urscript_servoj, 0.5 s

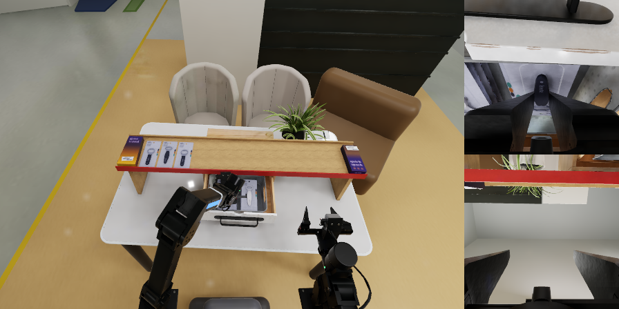R joints -2 -2 0 0 0 -3, 245 -271 351, 100 -3 -3, 3 100 -2, 84. L joints -35 118 71 -16 -15 -31, 405 48 164, 50 1 -86, -1 100 1, 17. Camera -116 57 1095, 63 -4 -77, -2 -100 3
servoj([-0.0428, -0.0268, 0.0049, -0.0029, 0.0033, -0.0553]) # right
rq_move(0) # right
servoj([-0.6054, 2.0646, 1.2336, -0.2751, -0.2695, -0.5481]) # left
rq_move(202) # left

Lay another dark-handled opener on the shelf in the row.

servoj([-0.5813, 1.8609, 1.3171, -0.6519, -0.1828, -0.5061]) # left
rq_move(255) # left
